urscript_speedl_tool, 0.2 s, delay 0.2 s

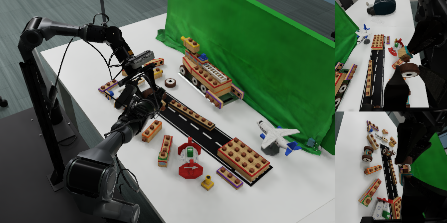R -43 763 883, 20 51 84, 59 -75 32, 13. L -67 765 943, 52 67 -52, -76 9 -64, 50. Camera 994, 0 67 74, 100 0 0

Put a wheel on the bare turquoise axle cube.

speedl(in_tool([0.000, 0.000, 0.000, 0.00, 0.00, 0.00]), a=5) # right
rq_move(255) # right
speedl(in_tool([0.009, 0.001, 0.016, 0.00, -0.02, 0.00]), a=5) # left
rq_move(232) # left
